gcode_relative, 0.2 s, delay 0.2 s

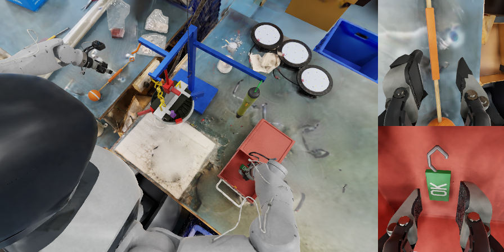R 423 -402 28, 10 16 -98, -99 7 -9, 40. L 431 512 86, 42 -23 -88, 1 -97 26, 35. Camera 190 -218 992, 25 18 -95, 58 -81 0

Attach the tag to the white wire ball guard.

T1 G91 G1 X-0.6 Y0.2 Z-2.0 A0.0 B0.0 C0.0 S39.9
T2 G91 G1 X0.0 Y0.0 Z0.0 A0.0 B0.0 C0.0 S34.8
